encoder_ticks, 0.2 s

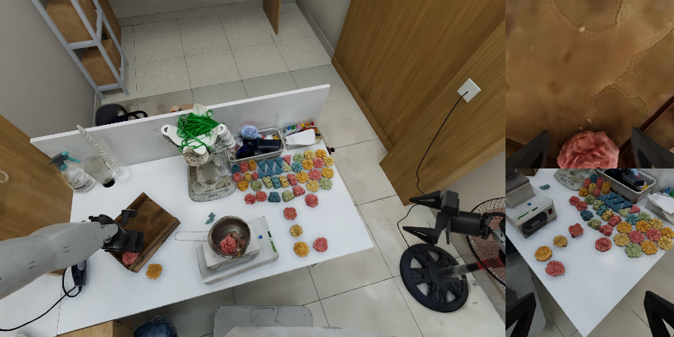R joints 30 -47 -13 100 -18 -3 59, 395 -386 291, 39 73 -56, 88 -47 0, 89. L joints 34 67 -89 -80 95 34 -14, 361 483 57, 2 0 -100, -6 -100 0, 68. Torso joints -46. Base. Head 0 60. Camera 160 59 959, 50 0 -87, 0 -100 0
2393,1518,1905,3191,1848,2018,2725,89,2440,2805,1034,1133,3128,2436,1886,68,-46,0,0,2048,2048,2733

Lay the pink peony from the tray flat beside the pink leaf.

2393,1518,1905,3191,1848,2018,2725,89,2428,2809,1029,1128,3128,2427,1885,68,-46,0,0,2048,2048,2734
